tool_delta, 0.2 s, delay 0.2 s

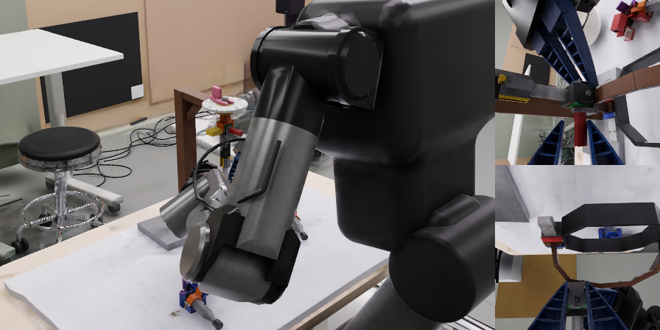R -32 615 1309, -57 59 -58, 71 0 -70, 17. L -69 603 1265, 6 35 94, 37 86 -34, 22. Camera 768, 0 40 92, 100 0 0

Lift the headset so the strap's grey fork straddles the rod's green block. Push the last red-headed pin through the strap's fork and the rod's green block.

R500500500500500500483 L497501482498500499500
